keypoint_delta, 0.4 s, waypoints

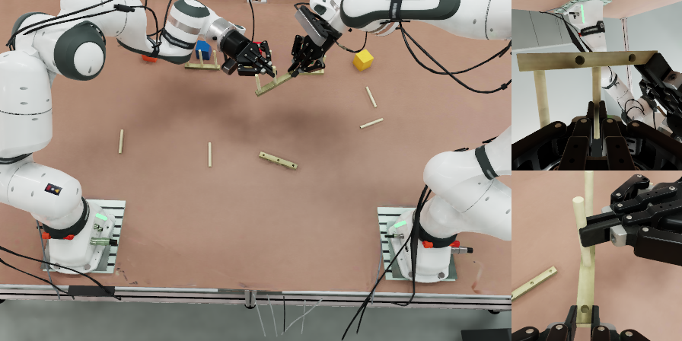R 130 925 738, -54 79 -29, -48 0 88, 17. L 62 889 705, 75 1 -66, 65 -16 74, 8. Camera 1169, 1 91 40, 100 -2 0

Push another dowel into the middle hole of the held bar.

R500500500493500515509500486 L501509508494487494504483505
